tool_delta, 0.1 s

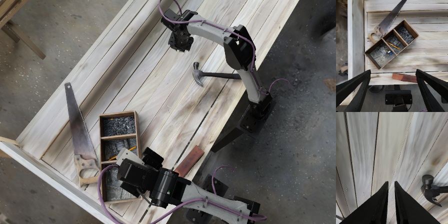R 47 1095 618, -7 100 6, 95 9 -31, 12. L -104 855 50, -40 88 27, 55 0 83, 90. Camera 1169, 0 96 27, 100 0 0

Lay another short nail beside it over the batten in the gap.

R473486474508502497501 L500500500
